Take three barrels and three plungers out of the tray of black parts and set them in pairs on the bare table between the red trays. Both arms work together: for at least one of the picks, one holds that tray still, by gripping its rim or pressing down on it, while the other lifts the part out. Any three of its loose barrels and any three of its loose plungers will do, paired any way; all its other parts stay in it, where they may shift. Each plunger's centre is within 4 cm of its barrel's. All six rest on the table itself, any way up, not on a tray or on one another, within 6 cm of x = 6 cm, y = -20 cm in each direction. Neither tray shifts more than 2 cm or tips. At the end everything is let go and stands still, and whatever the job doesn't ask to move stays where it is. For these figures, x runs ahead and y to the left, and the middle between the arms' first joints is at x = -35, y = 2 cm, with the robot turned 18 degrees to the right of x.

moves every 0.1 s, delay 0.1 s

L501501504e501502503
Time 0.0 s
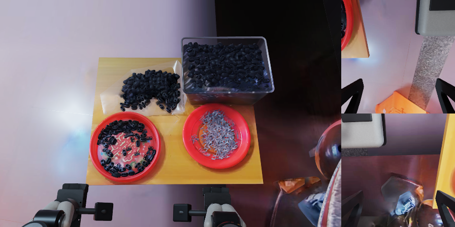C569 R529713252500600496504504600090e582624200 L438711255501600501498501400090e382625203

L503502518502502501500e503509510
L508506533503504501500e506519519
L514508547505505501500e511528528
L522511554505506501500e517536533
L529511559505505500500e523542536
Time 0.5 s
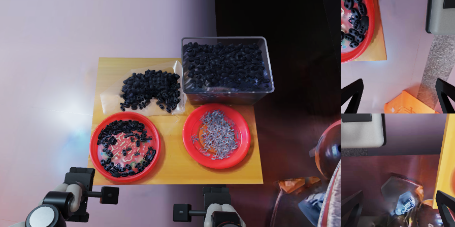C569 R529713252500600496504504600090e582624200 L441714269498600506494506400090e386633211

L534510560504503500500e530546536
L537510555e536548533
L539511548500499498500e541547529
L537512539498497497500e543543524
L533513529495495497500e544538519
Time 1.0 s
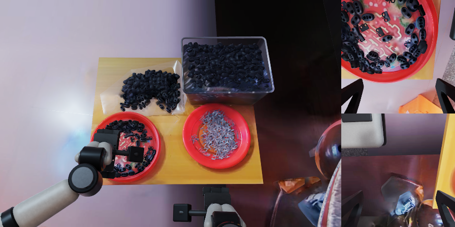C569 R529713252500600496504504600090e582624200 L456719298498599510493510401090e401654226

L530513520494495498500e542532514
L526512512494495498500e537525510
L520510506494496498500e528518506
L511505503496498499500e517510503
L504502501e506504501
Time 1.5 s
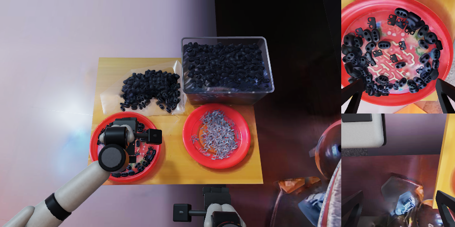C569 R529713252500600496504504600090e582624200 L467725305500600500502500400090e418667232

hold
L498499502
L498499502
L498499502
hold
hold
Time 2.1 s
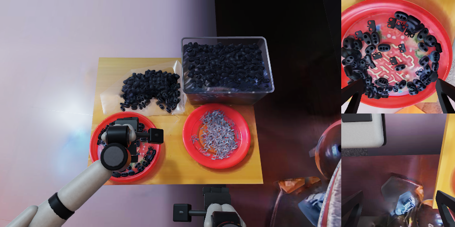C569 R529713252500600496504504600090e582624200 L468725306500600500502500400090e420668232

hold
hold
R486504507509497502460 L499504502500497500460
R472508514518494503460 L497508503500495500460
R454513518520492504460 L495513504500494500460
R445516520519491505460e484534531 L493517505501493500472e502493504
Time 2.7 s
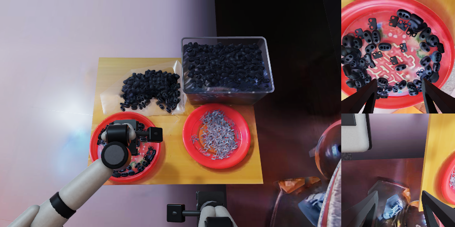C569 R523714257498599513499487599046e581629203 L467727306500600498506498400047e421668232

R439516525521491505463e478537535 L493519506501493500488e503492505
R443515526521492504479 L494517504500494500500
R440513527522491504500 L496514505501494500500
R441517523520491504500 L501514503501494499500
R441517522520492505500 L501516500500493499500e507500502
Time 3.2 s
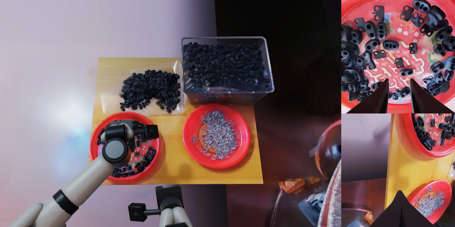C569 R495721271487587548487450586000e570648217 L464735308500600499516499401026e424668234

R440515524521492505500 L500515500501493500500e507498503
R441516521520491505500 L500510500501494500500
R442517519520491505500 L503505502501494499500
R456521514519492504500 L503505500500493499500
R468527508517493504500 L501505500500493500500
